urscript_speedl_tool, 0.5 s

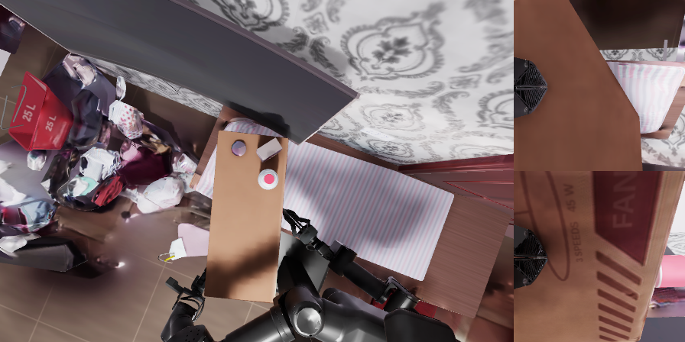R 120 1105 -127, -70 -7 71, 72 3 70, 0. L -191 1195 -346, 39 61 68, 23 -79 57, 0. Camera 1433, 0 100 4, 100 0 0

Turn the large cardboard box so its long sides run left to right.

speedl(in_tool([0.020, 0.019, 0.018, 0.02, 0.02, 0.00]), a=5) # right
rq_move(255) # right
speedl(in_tool([-0.082, 0.005, -0.004, -0.16, 0.05, 0.00]), a=5) # left
rq_move(255) # left
